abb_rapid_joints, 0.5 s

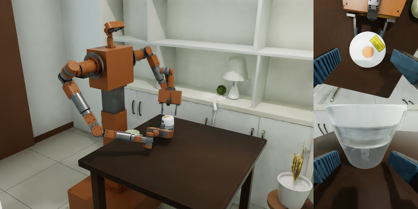R joints 131 -89 -142 -49 105 63 -92, 368 120 27, -19 92 -34, 98 20 0, 88. L joints -117 -87 140 -128 -35 126 -2, 366 166 153, 6 -20 -98, -95 -32 1, 88. Camera 1332 -1416 890, -53 78 -34, 83 56 0
T_ROB_R: MoveAbsJ [131.0,-89.4,-141.6,-48.9,104.7,63.2,-92.5], vmax, fine, tool0;
T_ROB_R: g_MoveTo 88.0;
T_ROB_L: MoveAbsJ [-117.1,-86.9,140.3,-127.9,-35.0,126.2,-2.1], vmax, fine, tool0;
T_ROB_L: g_MoveTo 88.0;

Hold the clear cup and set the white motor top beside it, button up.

T_ROB_R: MoveAbsJ [131.0,-91.8,-141.7,-46.8,104.3,62.2,-92.8], vmax, fine, tool0;
T_ROB_R: g_MoveTo 72.1;
T_ROB_L: MoveAbsJ [-116.2,-86.8,141.3,-127.5,-33.5,125.0,-2.0], vmax, fine, tool0;
